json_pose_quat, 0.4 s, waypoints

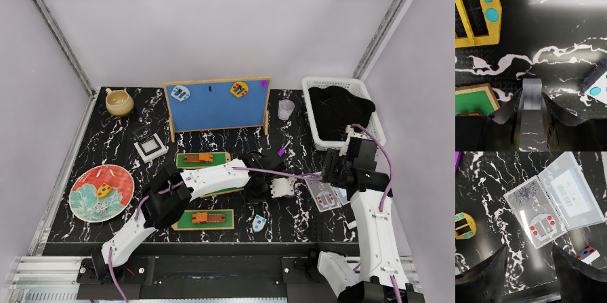R 244 -363 167, 61 -16 -78, -25 -97 1, 50. L 232 -131 18, 2 -29 -96, -100 -1 -2, 19. Camera -124 -21 889, 54 -2 -84, 0 -100 2
{"right": {"position": [0.244, -0.363, 0.167], "rotation": [0.046, 0.936, -0.119, 0.330], "gripper": 0.050}, "left": {"position": [0.232, -0.131, 0.018], "rotation": [0.095, 0.703, -0.696, 0.111], "gripper": 0.019}}

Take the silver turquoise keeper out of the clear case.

{"left": {"position": [0.229, -0.126, 0.017], "rotation": [0.094, 0.707, -0.694, 0.102], "gripper": 0.036}}
